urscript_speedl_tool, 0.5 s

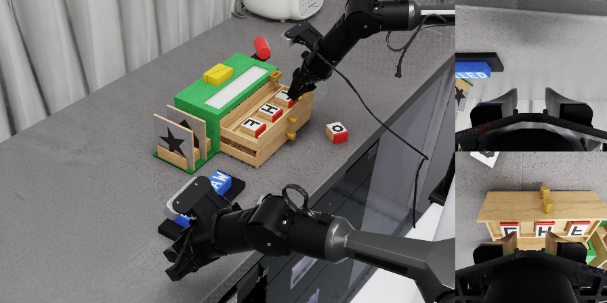R 154 671 1040, -41 88 25, -57 -4 -82, 40. L -75 689 611, -61 67 43, -57 0 -82, 40. Camera 806, 0 63 78, 100 0 0

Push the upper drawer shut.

speedl(in_tool([0.040, 0.030, 0.020, 0.04, 0.16, 0.00]), a=5) # right
rq_move(146) # right
speedl(in_tool([0.000, 0.000, 0.000, 0.00, 0.00, 0.00]), a=5) # left
rq_move(138) # left
